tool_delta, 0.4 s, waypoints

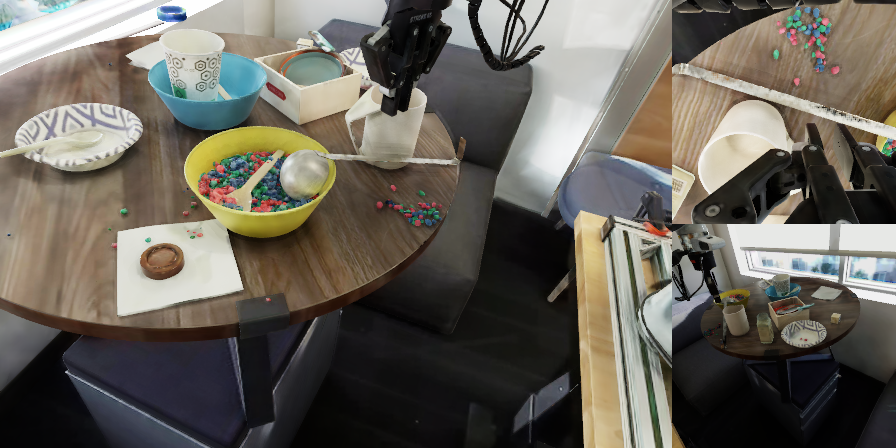R 99 250 505, 1 100 -3, -73 -1 -68, 15. Camera 382, 7 67 74, 100 -10 0

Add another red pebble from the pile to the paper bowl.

R525531586501496519501
